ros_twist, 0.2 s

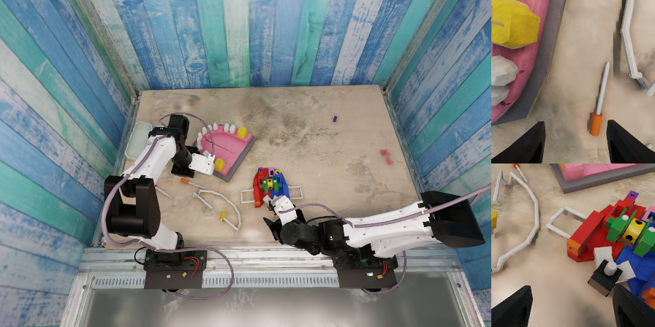R 119 -14 90, 65 52 -55, 63 -78 0, 59. L 287 258 88, 13 -13 -98, -96 22 -15, 46. Camera -176 59 924, 50 1 -86, -1 -100 -2

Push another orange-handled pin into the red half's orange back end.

right_twist: {linear: {x: 0.000, y: 0.000, z: 0.000}, angular: {x: 0.00, y: 0.00, z: 0.00}}
right_gripper: {position: 0.060}
left_twist: {linear: {x: 0.014, y: 0.055, z: -0.008}, angular: {x: 0.24, y: 0.06, z: -0.09}}
left_gripper: {position: 0.045}
